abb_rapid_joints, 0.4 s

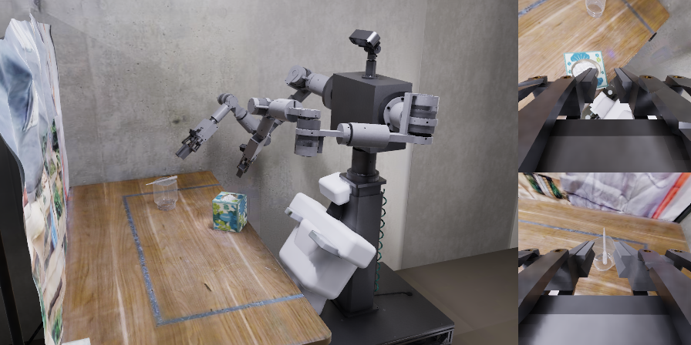R joints 118 -64 -68 -104 34 87 -4, 636 -421 238, 76 19 -62, 25 -97 0, 27. L joints -8 81 2 -75 92 -51 137, 452 -96 245, 20 -50 -85, -73 -65 21, 24. Camera 1021 1679 921, -32 -88 -34, -94 34 0
T_ROB_R: MoveAbsJ [117.8,-63.8,-68.2,-103.9,33.8,86.6,-4.0], vmax, fine, tool0;
T_ROB_R: g_MoveTo 27.4;
T_ROB_L: MoveAbsJ [-7.9,81.1,2.5,-74.6,91.6,-51.5,137.3], vmax, fine, tool0;
T_ROB_L: g_MoveTo 24.3;

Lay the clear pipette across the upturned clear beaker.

Stop;
